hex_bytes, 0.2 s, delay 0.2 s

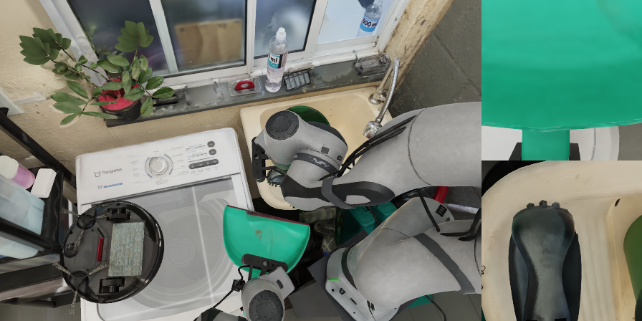R 153 859 402, 19 97 14, -1 -15 99, 12. L 40 1003 91, -2 98 22, 97 7 -22, 29. Camera 987, 0 89 46, 100 0 0

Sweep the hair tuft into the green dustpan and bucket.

7E57CE8328067FC7F2FEA800800800800800800FEF
